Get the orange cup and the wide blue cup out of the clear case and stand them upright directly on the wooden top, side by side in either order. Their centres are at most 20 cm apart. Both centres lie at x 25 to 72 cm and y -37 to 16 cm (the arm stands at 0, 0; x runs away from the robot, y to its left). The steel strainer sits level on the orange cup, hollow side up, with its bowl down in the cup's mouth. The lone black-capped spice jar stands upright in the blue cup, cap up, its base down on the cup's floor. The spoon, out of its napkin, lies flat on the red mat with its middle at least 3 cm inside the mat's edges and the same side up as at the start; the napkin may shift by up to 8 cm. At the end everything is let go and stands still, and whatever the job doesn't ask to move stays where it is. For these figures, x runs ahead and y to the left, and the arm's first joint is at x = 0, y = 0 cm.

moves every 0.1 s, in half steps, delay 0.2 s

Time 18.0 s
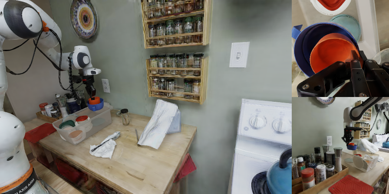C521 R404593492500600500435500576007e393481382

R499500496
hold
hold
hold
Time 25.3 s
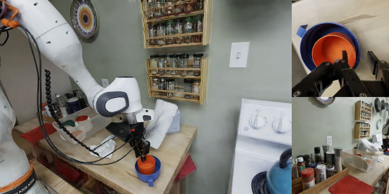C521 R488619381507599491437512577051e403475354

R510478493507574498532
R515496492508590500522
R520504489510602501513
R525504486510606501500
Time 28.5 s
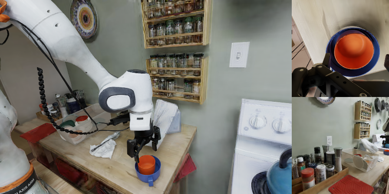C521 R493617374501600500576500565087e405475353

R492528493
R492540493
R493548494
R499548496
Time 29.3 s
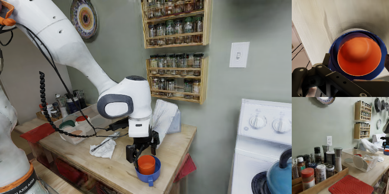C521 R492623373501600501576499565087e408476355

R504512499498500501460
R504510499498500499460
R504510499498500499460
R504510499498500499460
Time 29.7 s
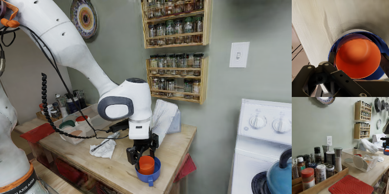C521 R492624373501600500576499565072e409477355

R504510499498500499460
R504510501498500501460
R504510501
R504510501
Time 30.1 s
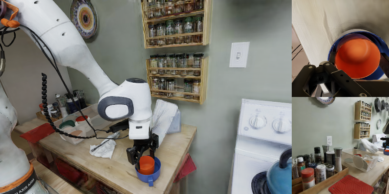C521 R492624373501600500576499565072e409477355

R502510501
R502510501
R500488500
R500466500
R498434499
R496404499
R492398498
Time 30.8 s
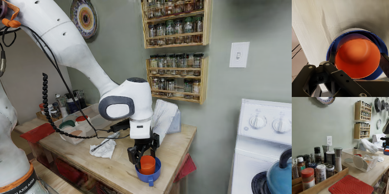C521 R493623373501600500576499565072e408476355

R489406495
R486434492
R485458487
R485476487
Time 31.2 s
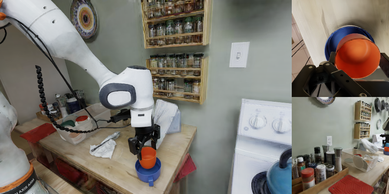C521 R494612374501600501575499566072e403475352

R485482487
R485484487
R485484487
R488484490
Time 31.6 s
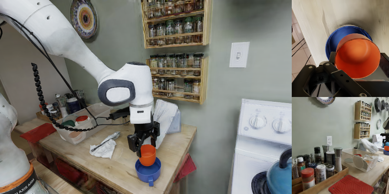C521 R494611374501600500575499566072e401474351

R491486495
R492490498
R494496500
R495502503
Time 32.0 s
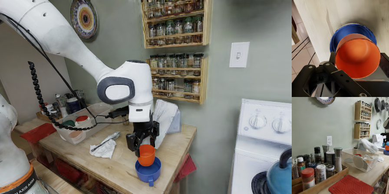C521 R493608372500600499576500565072e399474350

R497504503
R499504504
R503502503
R504502501
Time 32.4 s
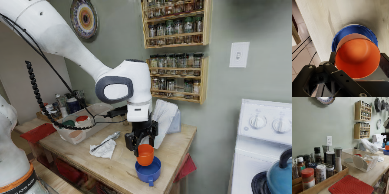C521 R492608372500600499576501565072e399474349

R504502501
R504502501
R504502501
R504502501
R504502501
R482504513501488498490
R457506527501474498490
R410510551502450499490
R370508569502430499490
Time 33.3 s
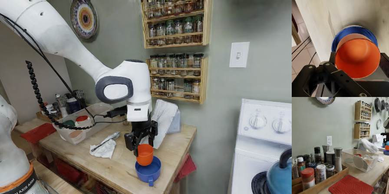C521 R491609374500600499574501567072e397473349

R359508572502424499490
R362506566503426497490
R398528543505446497490
R433552524505464497490
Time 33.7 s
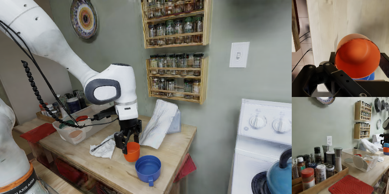C521 R473612385499600498548502588072e392473347

R465564506503480497490
R485570500502488499490
R498562501500492500490
R501552502
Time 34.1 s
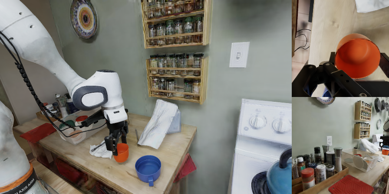C521 R464619388501600500536500593072e390472347

R505536504
R505522504
R505510506
R505506506
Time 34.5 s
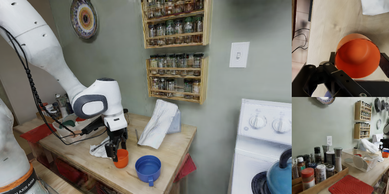C521 R464625388501600499535500594072e395473351

R503508505501496502514
R503508505501498502513
R503506503501498502513
R503506503500500500507
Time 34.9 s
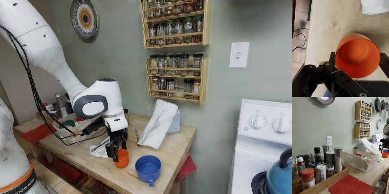C521 R464625388501600500534500594078e396473352

R504500501
R504496501
R502494499
R501494496
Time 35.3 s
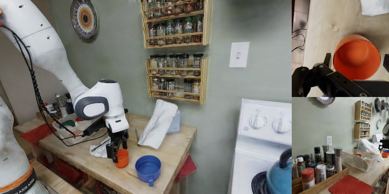C521 R464627389500600500533500594085e397473353

R499496496
R499496496
R499496498
R498496499
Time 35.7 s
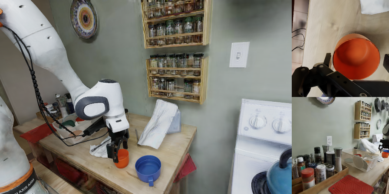C521 R465627388501600500533500594085e397473353

R498496499
R496496499
R496496499
R496498499
R495500496
R495500496
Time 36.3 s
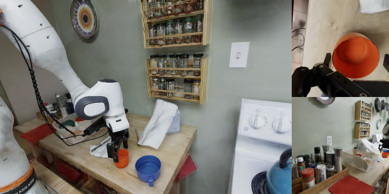C521 R465626389501600500534499594085e397473353

R495500496
hold
hold
hold
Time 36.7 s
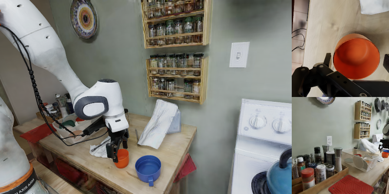C521 R464626388501600500534500594085e396473352

hold
hold
R501478502
R501454502
R500412527499498502487
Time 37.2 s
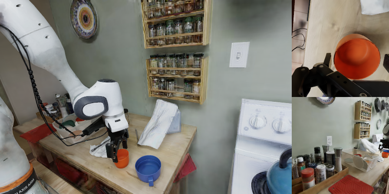C521 R464626388501600500534500594085e394473351

R500378552500496500487
R496382599502492501490
R492400635502486499500
R486436663502484501500
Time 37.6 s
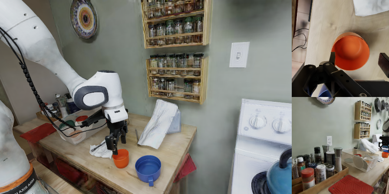C521 R464610395501600500531500595072e387472347

R483466680501484504500
R483486689500484506500
R488498694500484508500
R491504697499484510500
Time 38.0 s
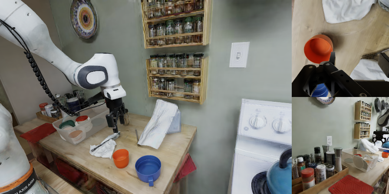C521 R462601416505600500523499597072e385472349

R493506698499484510500
R492508700499484510500
R490508701499486510500
R490508693499486510500
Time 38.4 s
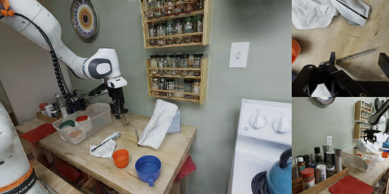C521 R460598444505600501514499599072e394474361

R490510685497486510500
R493522652498488508500
R497532624496490507500
R499548581496494505500
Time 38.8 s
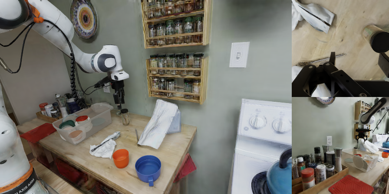C521 R458596466503600502508498600072e400478371

R501558552496496505500
R499550533
R497538524
R497526524
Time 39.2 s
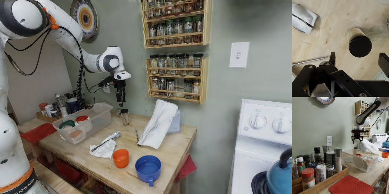C521 R459600473501600500506500600072e404482378

R497520524
R496518522
R496520522
R494520519
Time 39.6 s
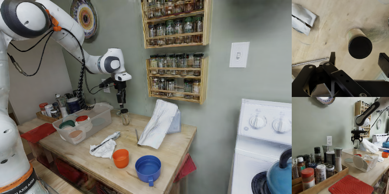C521 R459601474501600500505500600072e405483380

R498516514
R502510509
R503502503
hold
